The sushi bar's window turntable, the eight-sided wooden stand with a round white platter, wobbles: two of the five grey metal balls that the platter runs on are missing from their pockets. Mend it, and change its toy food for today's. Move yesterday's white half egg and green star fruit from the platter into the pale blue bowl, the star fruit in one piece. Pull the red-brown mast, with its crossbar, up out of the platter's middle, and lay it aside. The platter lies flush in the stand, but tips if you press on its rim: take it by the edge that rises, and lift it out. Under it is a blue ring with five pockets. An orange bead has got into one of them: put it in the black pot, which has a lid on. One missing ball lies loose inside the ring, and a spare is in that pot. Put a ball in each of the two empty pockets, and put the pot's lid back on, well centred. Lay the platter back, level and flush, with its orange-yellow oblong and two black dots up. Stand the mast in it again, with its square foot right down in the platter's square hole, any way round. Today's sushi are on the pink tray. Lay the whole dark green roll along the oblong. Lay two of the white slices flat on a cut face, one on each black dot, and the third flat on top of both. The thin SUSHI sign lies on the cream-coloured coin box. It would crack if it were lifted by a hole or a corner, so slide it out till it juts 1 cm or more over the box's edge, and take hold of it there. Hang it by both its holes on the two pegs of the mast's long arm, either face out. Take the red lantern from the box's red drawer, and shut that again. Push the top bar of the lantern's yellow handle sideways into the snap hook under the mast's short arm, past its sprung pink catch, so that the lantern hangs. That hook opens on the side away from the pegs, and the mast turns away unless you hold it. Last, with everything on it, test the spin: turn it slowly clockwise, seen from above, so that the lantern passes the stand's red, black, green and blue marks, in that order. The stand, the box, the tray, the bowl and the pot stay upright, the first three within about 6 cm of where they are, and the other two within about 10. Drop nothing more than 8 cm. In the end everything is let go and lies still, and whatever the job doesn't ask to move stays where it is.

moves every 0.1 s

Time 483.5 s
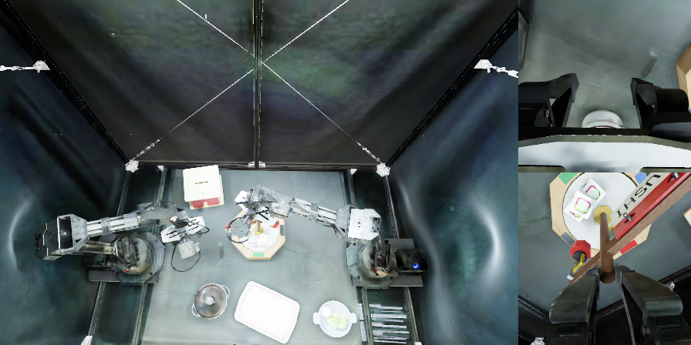C564 R504752330500600501421499561015 L439776315506598483592500538057

R499502501499522501490 L502502500
R498501501499521501490 L501502500
R499501502499521501490 L502502500
R499501501499522501490 L501502499
R499501502499522500490 L501502499
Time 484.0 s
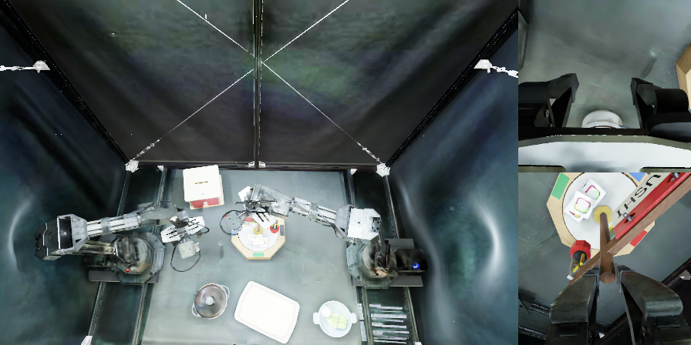C564 R504752330500600501445499583015 L439776315506598483592500538057

R498501502499522501490 L501502500
R499502502499521501490 L501502500
R499501502500522501490 L502502500
R499501501499522501490 L501501500
R499501502499522501490 L501502499
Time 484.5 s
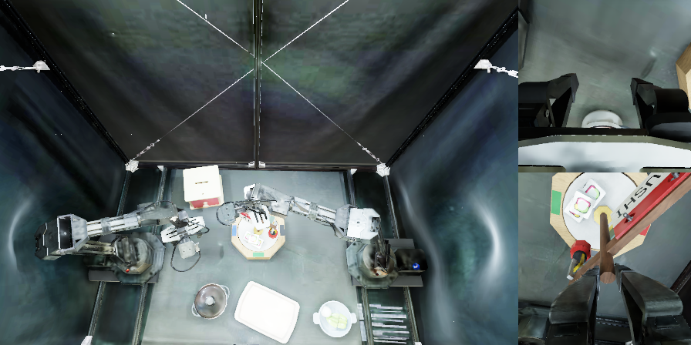C564 R504752330500600501475499597015 L439776315506598483592500538057

R499501502500521501490 L502501500
R499501502500521500490 L502502500
R499501502499521500490 L502502500
R499501502499522501490 L501502500
R499501502500522501490 L501502499
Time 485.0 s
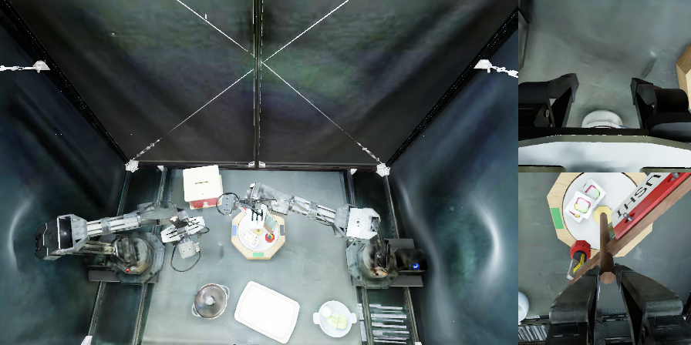C564 R504752330500600501508499600015 L439776315506598483592500538057

R499501502500522501490 L501502499
R500501501499513501490 L501500500500499500500
R500500501500505501490 L501498499501500499500
hold
hold
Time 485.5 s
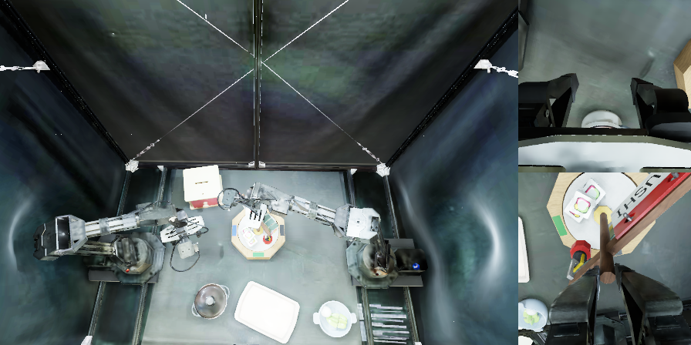C564 R504752330500600501521499598015 L439775315508599485593499538057

L501502498
L501502498
L501502498
L501502499
L501502499
L501502499
L501502499
L501502499
L501502499
L500502499
L500502499
L500502499
L501502499
L500502499
L500502499
L501502499
L501502499
L501502499
L501502499
L501502499
L500502499
L500502499
L501502499
R499501501499510501490 L499504499498499502500
R499502501499519501490 L499506500498498503500
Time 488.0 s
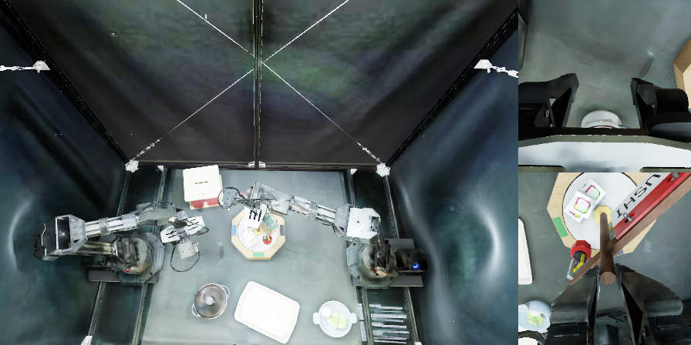C564 R504752330500600501527500596015 L439775315508599485592499538057

R500502501499522501490 L499505499498499502500
R501501501499523501490 L499504499
R501502502499522500490 L499503499
R500501501499522500490 L499503500
R501501501499522501490 L500502500
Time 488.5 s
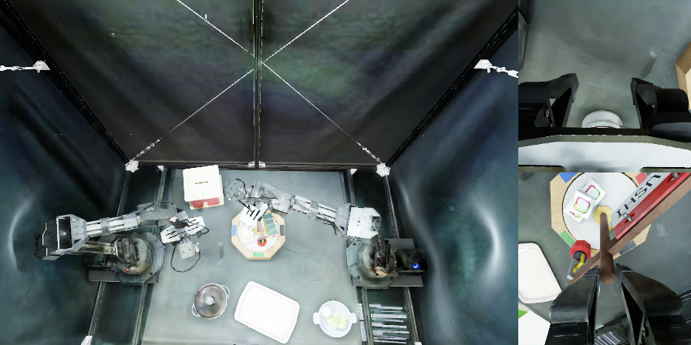C564 R504752330500600500558500581015 L439776315507598484592500538057

R501501501500521501490 L500502500
R501500500500521501490 L500502500
R500498500500521501490 L499503500
R500499500499521501490 L499503500
R501499500499521501490 L500502500
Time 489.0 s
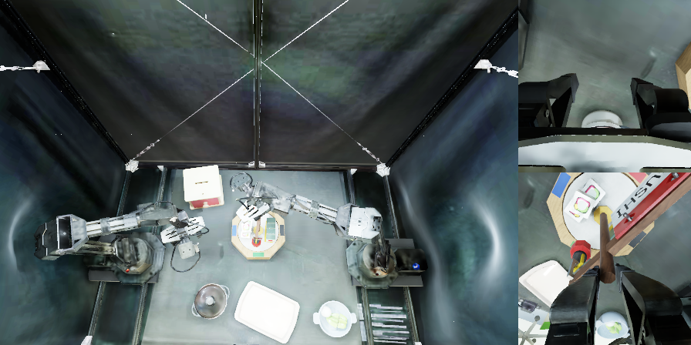C564 R504752330500600500581500558015 L439776315507598484592500538057

R501498501500522501490 L500502500
R500499500500521501490 L500502500
R501499500500521501490 L500502500
R501499500500521501490 L500502500
R500498500500521501490 L500502500
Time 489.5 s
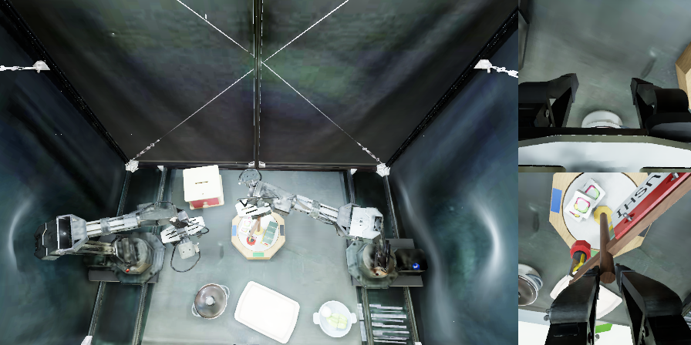C564 R504752330500600500596500529015 L439776315507598484592500538057

R500499500500521501490 L500503500
R500499500500521501490 L500502500
R500499500500521501490 L500502500
R500499500499521501490 L500502500
R500500500500521501490
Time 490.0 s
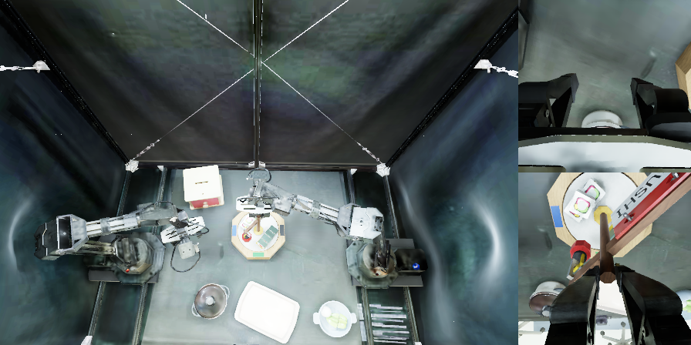C564 R503752330500600500600500496015 L439776315507598484592500538057

R501499500500521501490 L499502500
R500499499500521501490
R500500500500521501490
R500499499500521501490
R500499499500521501490
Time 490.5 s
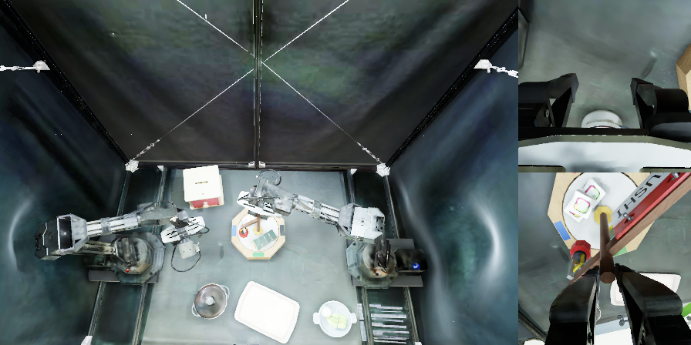C564 R503752330499600499593500464015 L439776315506598483592501539057

R501500500500521500490
R500499499500521501490
R500499499500521501490
R500500498500520500490
R500500498500520500490
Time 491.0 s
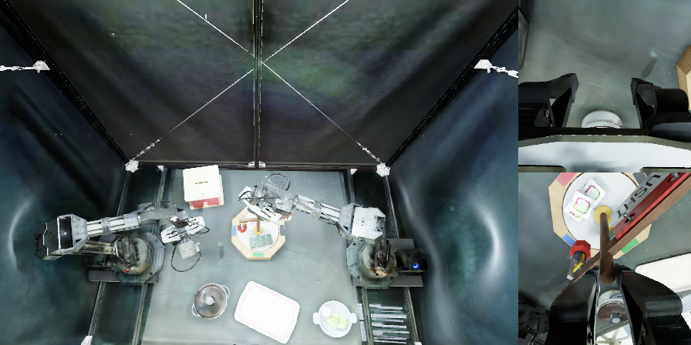C564 R503752330499600499576500435015 L439776315506598483592501539057

R500500497500520500490
R500500497500520501490
R500500497500520501490
R500500496500520500490
R500499497500521500490
